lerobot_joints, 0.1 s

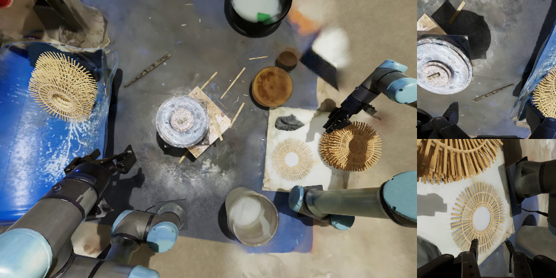R joints 63 -72 97 -70 -89 -88, 388 -425 142, -63 35 -70, -61 33 72, 36. L joints 73 -127 111 -103 -83 -15, 368 444 429, 49 -2 -87, 0 100 -2, 88. Camera 351 196 928, 5 -5 -100, -9 -99 5
{"right_j1.pos": 62.7, "right_j2.pos": -72.1, "right_j3.pos": 97.3, "right_j4.pos": -70.3, "right_j5.pos": -88.7, "right_j6.pos": -88.1, "right_grip.pos": 42, "left_j1.pos": 72.8, "left_j2.pos": -127.4, "left_j3.pos": 111.0, "left_j4.pos": -102.9, "left_j5.pos": -83.2, "left_j6.pos": -15.0, "left_grip.pos": 100}

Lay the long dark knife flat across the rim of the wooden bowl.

{"right_j1.pos": 62.7, "right_j2.pos": -73.0, "right_j3.pos": 97.0, "right_j4.pos": -69.8, "right_j5.pos": -88.6, "right_j6.pos": -87.9, "right_grip.pos": 41, "left_j1.pos": 72.8, "left_j2.pos": -127.4, "left_j3.pos": 111.0, "left_j4.pos": -102.9, "left_j5.pos": -83.2, "left_j6.pos": -15.0, "left_grip.pos": 100}
